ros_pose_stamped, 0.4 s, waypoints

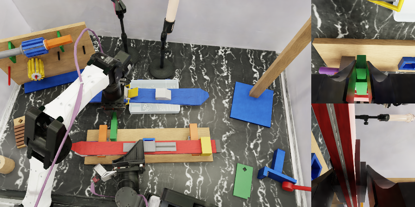R 253 23 102, 98 19 -5, 5 1 100, 42. L 363 126 88, -7 2 -100, 11 -99 -3, 14. Camera 57 -41 893, 41 3 -91, 10 -100 1
right_pose: {position: {x: 0.2532, y: 0.0232, z: 0.1022}, orientation: {x: 0.460, y: 0.558, z: 0.534, w: 0.438}}
right_gripper: {position: 0.0421}
left_pose: {position: {x: 0.3629, y: 0.1258, z: 0.0877}, orientation: {x: -0.998, y: -0.056, z: 0.032, w: 0.013}}
left_gripper: {position: 0.0138}

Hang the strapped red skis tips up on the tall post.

right_pose: {position: {x: 0.2515, y: 0.0182, z: 0.0818}, orientation: {x: 0.450, y: 0.588, z: 0.505, w: 0.444}}
right_gripper: {position: 0.0000}
left_pose: {position: {x: 0.3507, y: 0.1192, z: 0.1053}, orientation: {x: -0.998, y: -0.060, z: 0.004, w: 0.006}}
left_gripper: {position: 0.0000}
